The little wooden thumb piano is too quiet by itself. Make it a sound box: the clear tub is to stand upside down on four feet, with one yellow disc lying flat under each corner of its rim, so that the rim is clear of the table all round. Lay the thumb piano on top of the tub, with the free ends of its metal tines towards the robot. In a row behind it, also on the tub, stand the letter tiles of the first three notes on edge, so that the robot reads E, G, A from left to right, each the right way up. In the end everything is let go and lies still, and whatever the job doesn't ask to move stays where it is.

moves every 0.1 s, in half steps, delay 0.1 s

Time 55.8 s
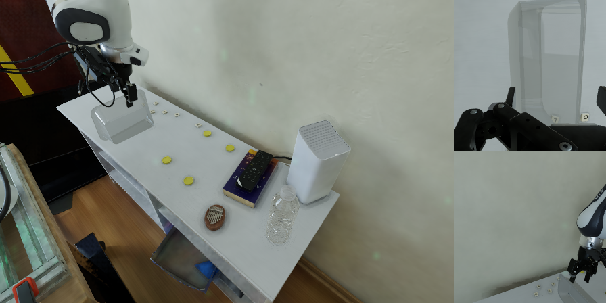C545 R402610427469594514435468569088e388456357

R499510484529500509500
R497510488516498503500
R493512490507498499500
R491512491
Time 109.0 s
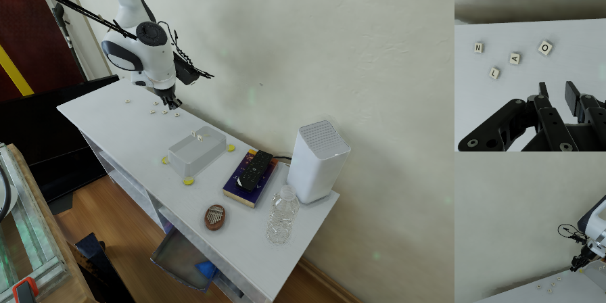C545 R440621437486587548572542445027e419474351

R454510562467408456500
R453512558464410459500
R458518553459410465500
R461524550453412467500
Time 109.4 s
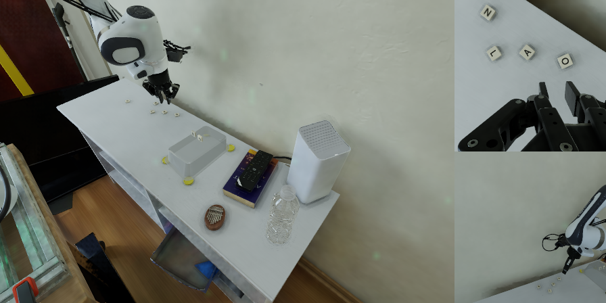C545 R433623448494596526599509491027e400475370

R468534549448412469500
R473546549445414470500
R480554544444422474500
R487560538445428477500
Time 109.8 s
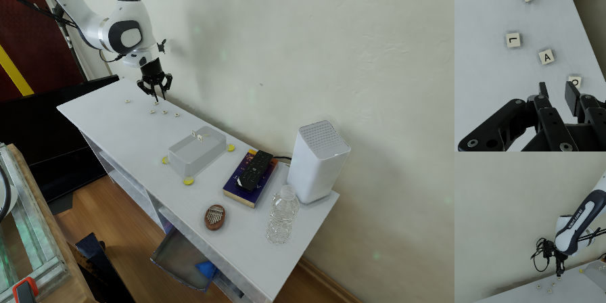C545 R426626455503600503592496539027e385479381

R498560528457446482500
R505558518468462488500
R510548507480478491500
R511536501485490495500
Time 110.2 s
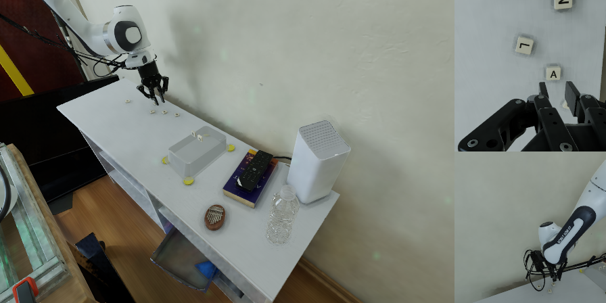C545 R424634460513598487578498563027e379490389

R508520497488496497500
R503506497490498498500
R500500496490500498500
R499498493490500498500
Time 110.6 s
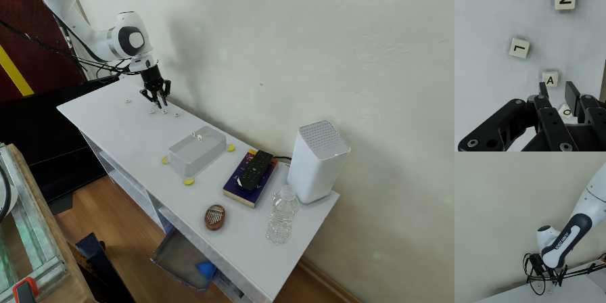C545 R425638461515598486575498566027e379495391

R497498492490500498500
R498500490490500498500
R496500494492500498500
R497502497
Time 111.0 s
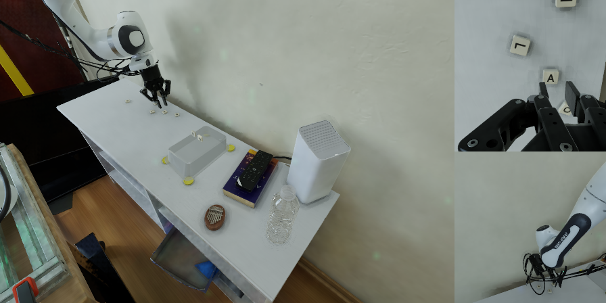C545 R425637460515597483575500566027e379495391

hold
hold
hold
hold
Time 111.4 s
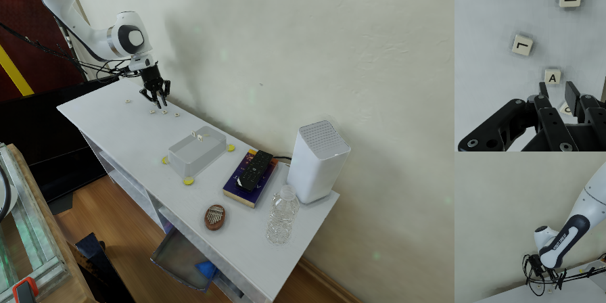C545 R425638460516597481575500566027e378496391

hold
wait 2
R494510504502502501506
R493518506502504501506
R492522507502504501505
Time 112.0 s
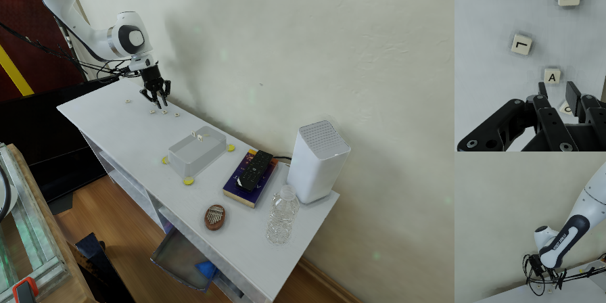C545 R425638460516597481575500566031e378496391

R494526508
R493526510
R493526510
R493520510
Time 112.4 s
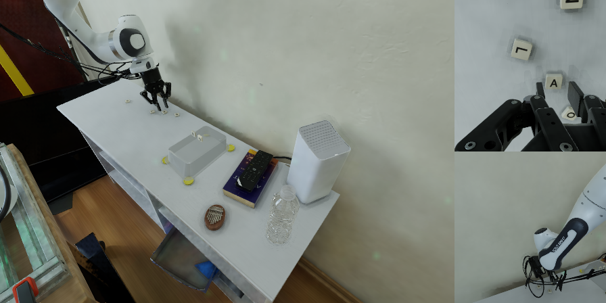C545 R425641460516597481576501565033e378499392

R494518508
R494518508
R494514508
R494512508
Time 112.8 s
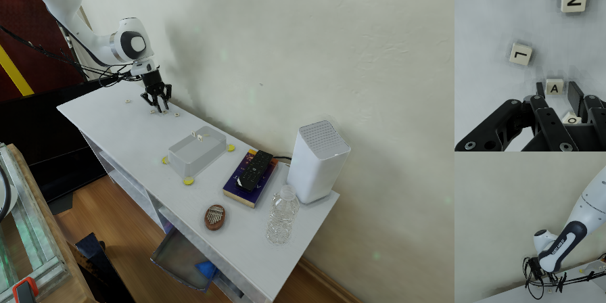C545 R425643460516597481576501565033e378500393

R494510508
R494508508
R495506506
R495506506
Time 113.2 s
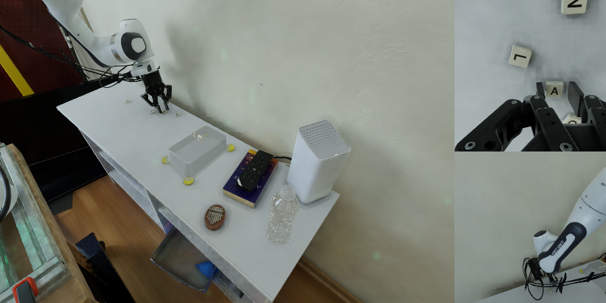C545 R425644460516597481576501565033e378501393

R495504506
R496504505
R498504504
R501502503
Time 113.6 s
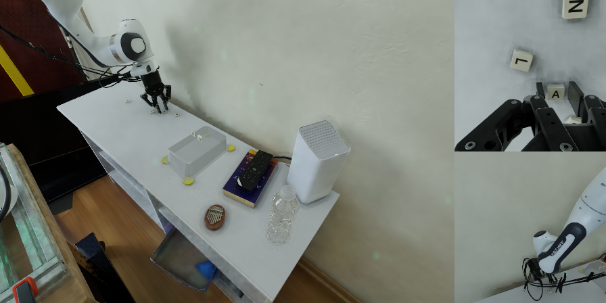C545 R424644461516597481576501565033e378502393

hold
hold
hold
hold
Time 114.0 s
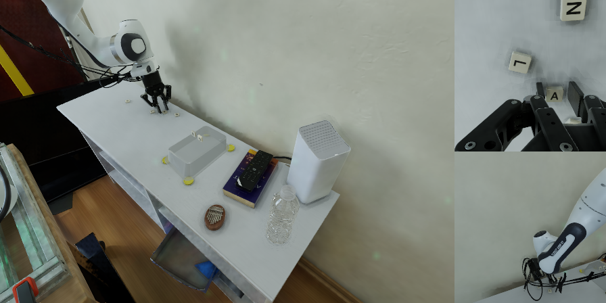C545 R424644461515597482576500565033e378502393

hold
hold
hold
R500500500500498500467
R500498500500500500467
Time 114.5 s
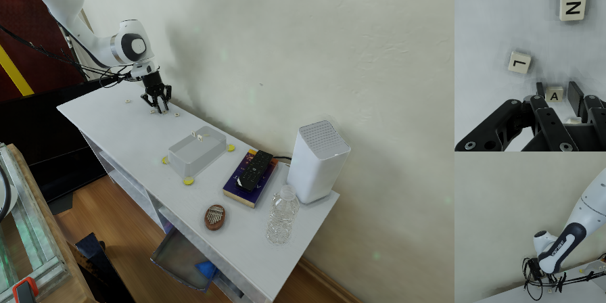C545 R424645461515597482576500564032e378502393

R501498498500500500470
R501498498500500500479
R501488498500500500482
R501478498500500500482
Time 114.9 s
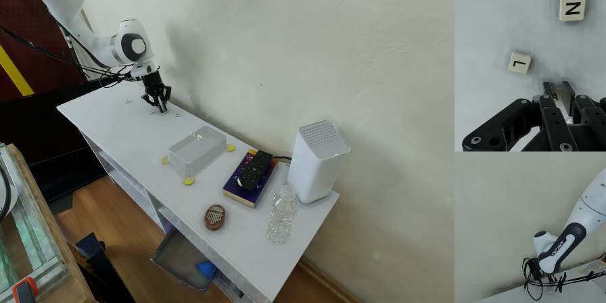C545 R424645461515597482576500564018e378501393

R496460494500502504482
R494442489500504509490
R487428461500516529490
R481420432500524547490
R491414395509536566490
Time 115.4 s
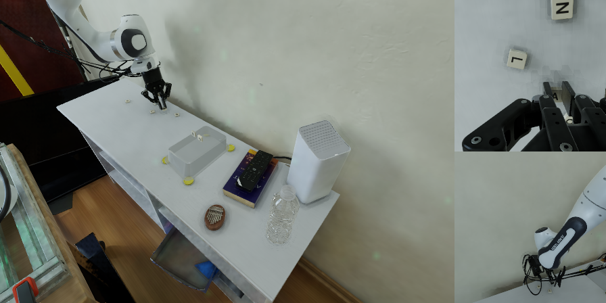C545 R424640461509598484579503561018e382497390

R505408370518546579490
R519410354533552581490
R523412350543556577490
R525418351553560566490
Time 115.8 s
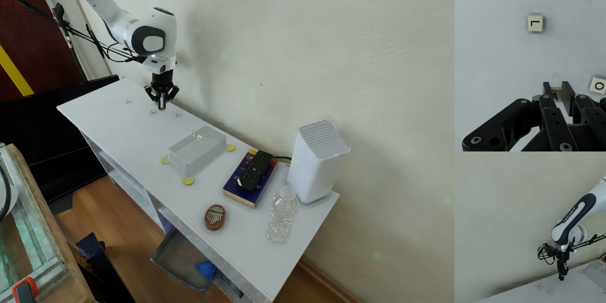C545 R428631447470595499587528541018e400486377

R524424357559562554490
R528432363566564539490
R534440366567568527490
R539446368567570511490
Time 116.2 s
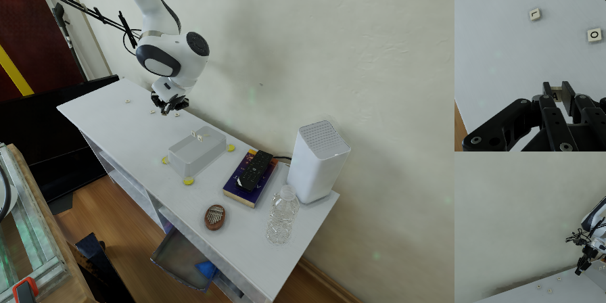C545 R437622427451576542587544522018e419476353

R547450370566574500490e531462347
R554452375561576487490e516468362
R557452381557578476490
R567452388549580465490
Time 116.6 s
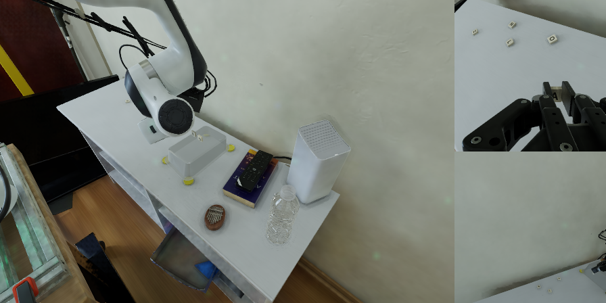C545 R446618410472557578591541503018e427473331

R575454389542582458490
R587462393528584449490
R595474394519586445490
R593498418506580448490
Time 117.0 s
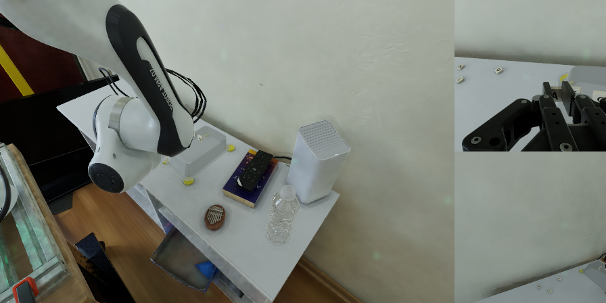C545 R461613391526536590591523464018e429474313

R590520438498572453490
R566538471495552467490
R546548495495536478490
R530542507497520488490
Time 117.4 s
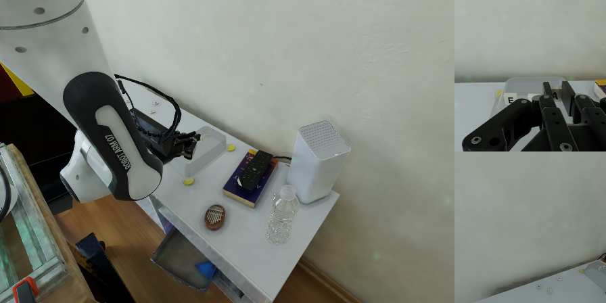C545 R473614382563526573575504434018e432479307

R523534513500510491490
R516522512501504494490
R512512508
R509506504
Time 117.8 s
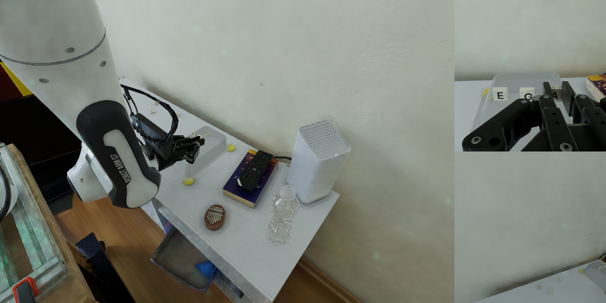C545 R475618382568525569571501430018e436486307

R505502503
R505502503
R503502503
R503504503
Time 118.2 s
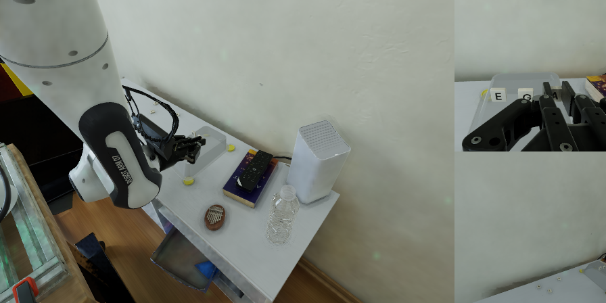C545 R476619383568524569571500430018e436487307

R502504501
R501504498
R502504496
hold
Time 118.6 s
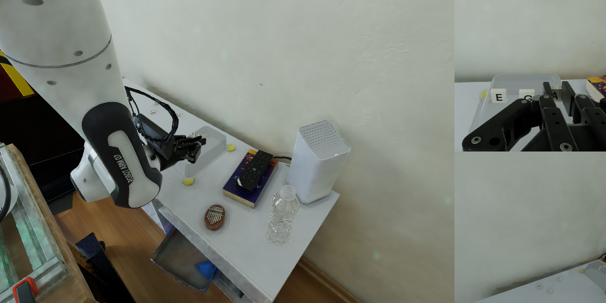C545 R476619383568524569571500430018e436487308

hold
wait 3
R504500506
R508502510
R514504513
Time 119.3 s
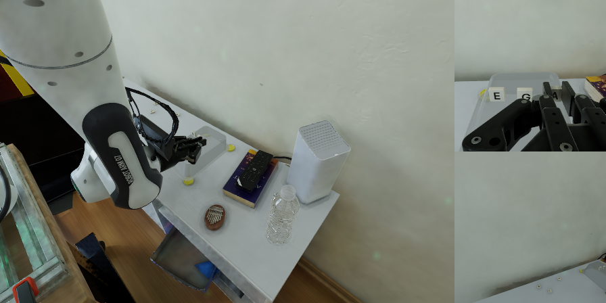C545 R477619383569524569571499430018e437487309

R512504512
R510510511
R507516510
R504518506
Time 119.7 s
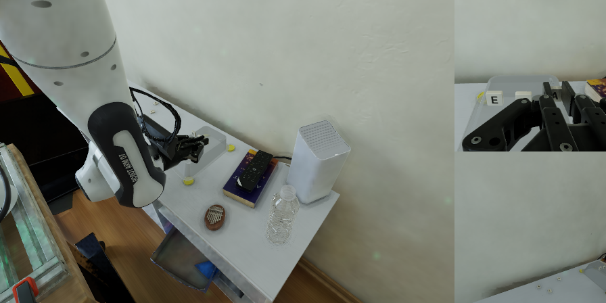C545 R478620384569523569571499430018e437488309

R500520504
R501516503
R500510500
R502506501
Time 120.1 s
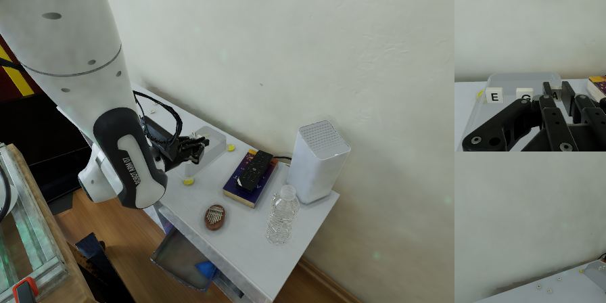C545 R478622385569523569571500429018e438490309

hold
hold
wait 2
R498502499499500502514
R498502499499500502509
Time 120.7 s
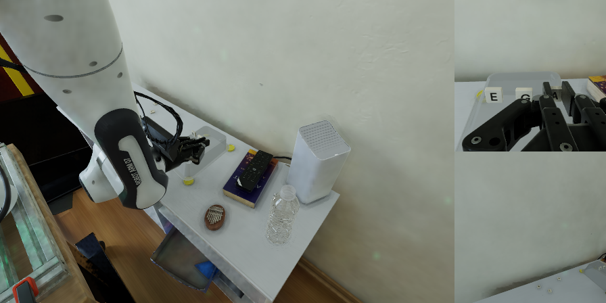C545 R479622385569523569571500429018e438491309

R498502499499500502509
hold
R494494495
R491486491
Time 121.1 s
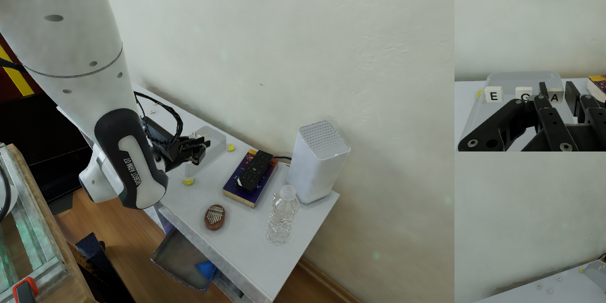C545 R479622385569523569571500429027e438490309

R485474484
R479462479
R480456476498496504500
R487452476498494508500
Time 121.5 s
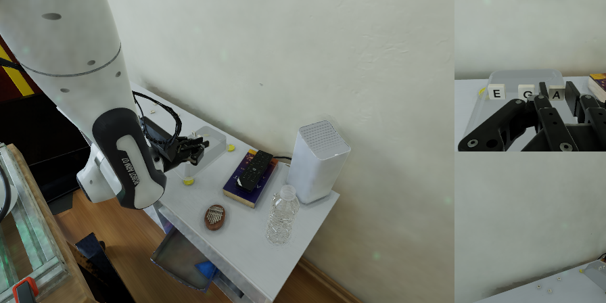C545 R477622384568524569571500430027e437489309

R495452454492482523500
R502450435488470536500
R510454401476454551500
R521458379469448558500
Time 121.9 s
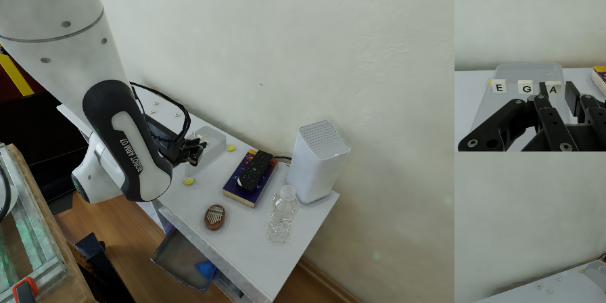C545 R476621382560532573576505435027e434482309

R523464398472462542500
R525480395458462538500
R508500402449458538500
R500510423456466533500
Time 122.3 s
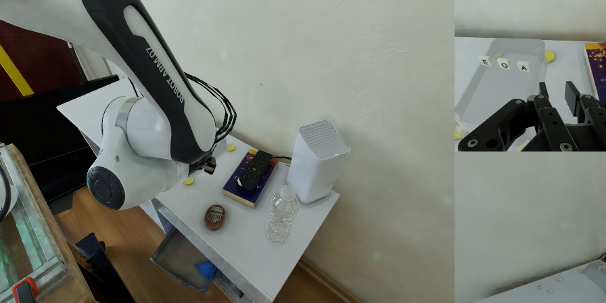C545 R480616364528559576587517455027e424468310

R512514413443468524500
R510518401429464520500
R512526384412462514500
R518528380404464506500
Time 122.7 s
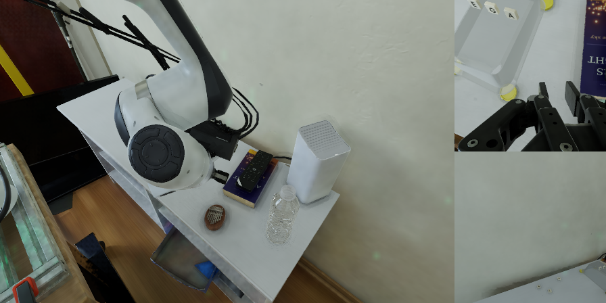C545 R482620348505583556592517466027e422466316

R516532395412470499500
R509540409420474496500
R496552432442482497500
R487564448458486500500
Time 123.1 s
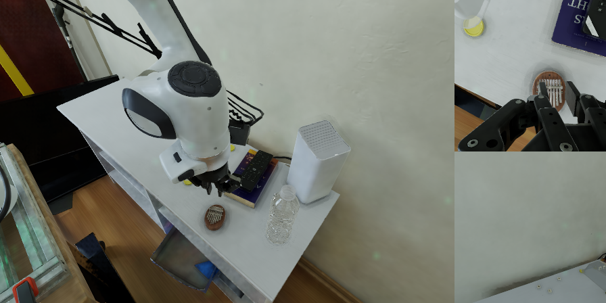C545 R487624335501599515597503475027e421467330

R483560461475492502500
R485548466487494505500
R488532473493496506500
R492518479496496505500
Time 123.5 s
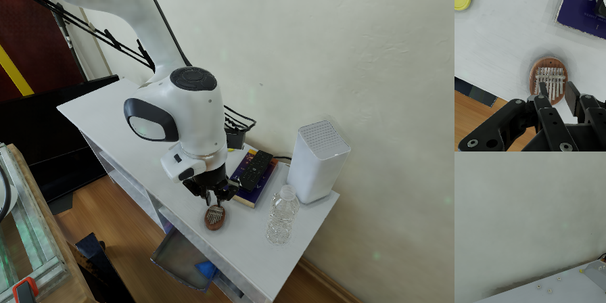C545 R486630331502600502598498478027e423471338

R494512484
R491510487
R490512489497496505500
R488512488497496505500
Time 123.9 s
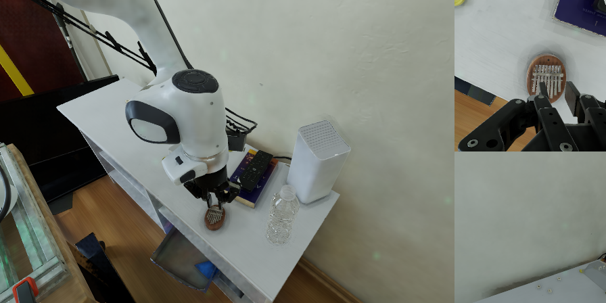C545 R487631330502600501598498478027e423472339

R487512490
R490508493
R493504497
hold
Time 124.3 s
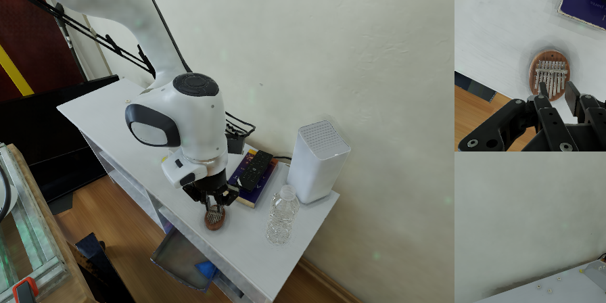C545 R485632329501600500598499480027e424473339

hold
hold
hold
R502504501502500501540
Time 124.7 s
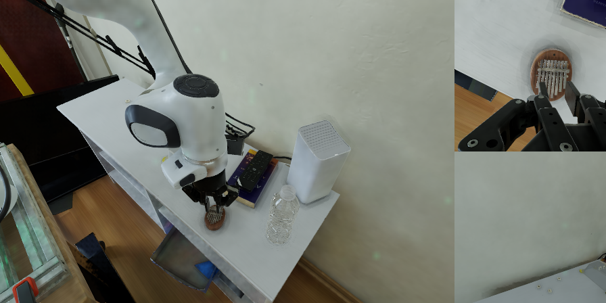C545 R485633329500600499598500480027e424473339

R502510501502500501540
R502524501502500501540
R504538502503498499536
R503548503503498499527
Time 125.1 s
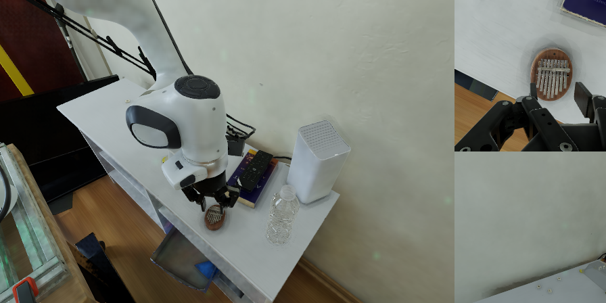C545 R485633328500600500598500480046e424473339

R505550504501498498519
R509546504502498496510
R512540503501496494500
R512534503501496494500
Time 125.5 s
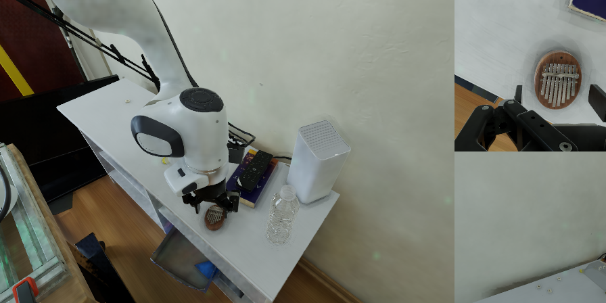C545 R484639328497600500598503479074e428478338

R510530502501498494500
R510528502501498494500
R509522504503498495500
R509520504503498495500
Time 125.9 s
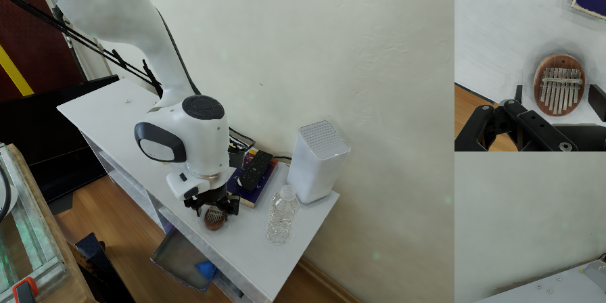C545 R484643328497600500598503480074e429481338

R509518504503498495500
R509514504501498494500
R509512504501498494500
R509510504501498494500
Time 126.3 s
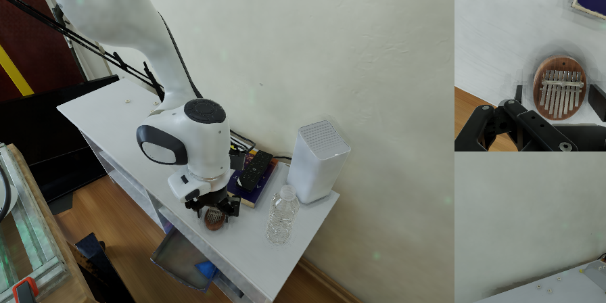C545 R484644328497600500598503480074e430482338

R507508503501498494500
R507508503501498494500
R506506505501498494500
R505506504503498495500
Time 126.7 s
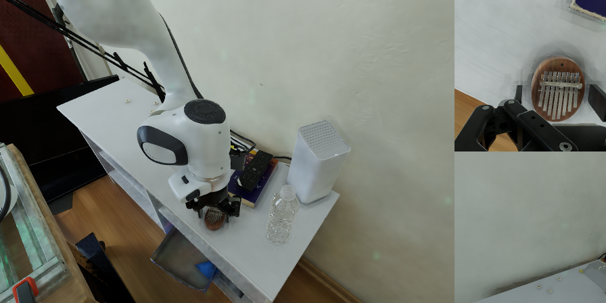C545 R485644328498600500598502480074e431482338

R501504503
R501502498
hold
hold
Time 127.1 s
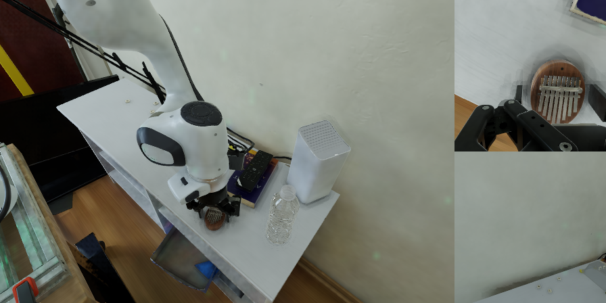C545 R485645329500600501598500480074e431483338

hold
R500498504
R500498504
hold
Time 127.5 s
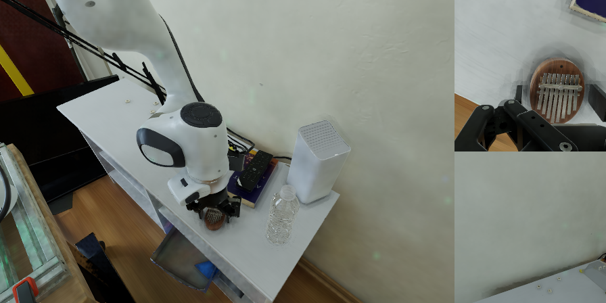C545 R485645329500600501598500481074e431483337

hold
hold
hold
R500498500500500500460
R500498500500500500460
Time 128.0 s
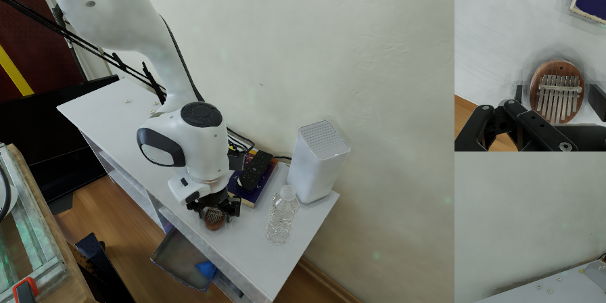C545 R486645329500600501598500481072e431483337

R500498500500500500460
R498498499500500500460
R498488499500500500460
R498476499500500500460
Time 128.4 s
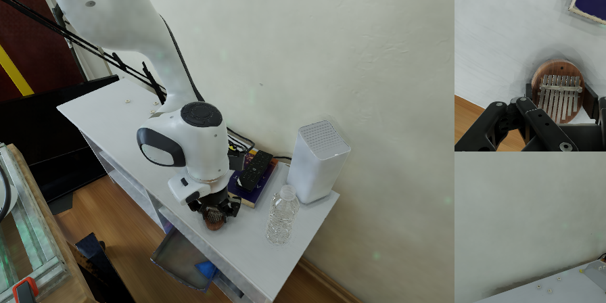C545 R486645329500600501598500481056e431483337

R496452505500504500460
R494430508499506502490
R474412543499520502490
R453402577498532504490
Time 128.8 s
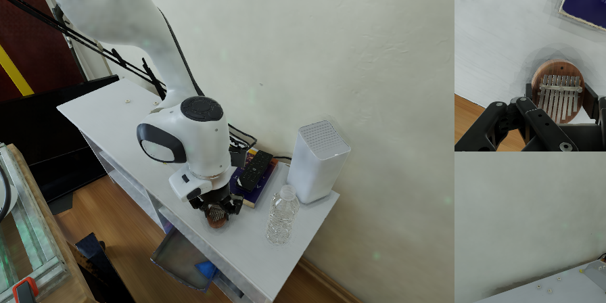C545 R488641329502600501598498479056e429480338

R429398624500544504490
R412400653500550504490
R403408667500556504490
R400416668500560504490
